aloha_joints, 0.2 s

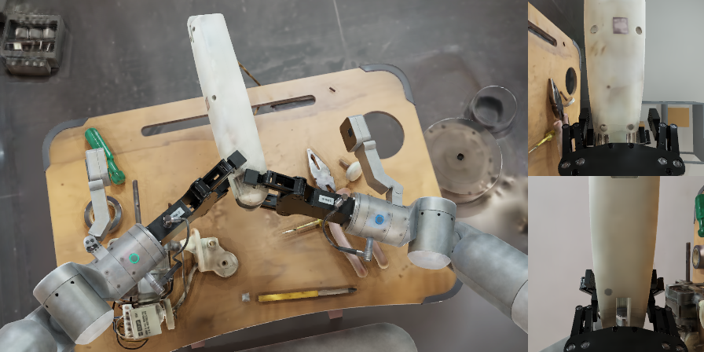R joints 13 20 -50 -53 97 34 54, 383 16 154, 39 90 18, -2 21 -98, 53. L joints -21 45 70 -83 -122 9 -29, 406 39 161, 53 -84 -11, 1 -13 99, 69. Camera 145 47 991, 28 -6 -96, -19 -98 0
[-0.363, 0.786, 1.214, -1.443, -2.134, 0.163, -0.514, 1.00, 0.234, 0.349, -0.867, -0.930, 1.691, 0.593, 0.950, 0.76]

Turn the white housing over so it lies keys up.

[-0.336, 0.871, 1.214, -1.482, -2.124, 0.170, -0.557, 1.00, 0.234, 0.360, -0.866, -0.948, 1.688, 0.586, 0.927, 0.17]
